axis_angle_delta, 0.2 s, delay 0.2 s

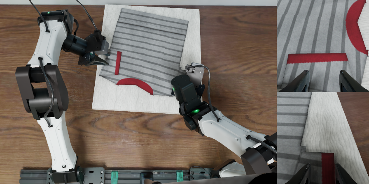R 356 -151 113, 82 -16 -55, -21 -98 -2, 29. L 414 152 141, -8 -76 -65, -99 11 -1, 35. Camera 23 38 904, 33 -1 -95, 0 -100 1

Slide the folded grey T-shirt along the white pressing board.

right position: -1.0 -0.8 -1.9; rotation: -0.55 0.83 -0.10 3.4; gripper: 0.6
left position: 3.0 -1.1 -3.7; rotation: 0.00 0.19 0.98 4.7; gripper: 3.6
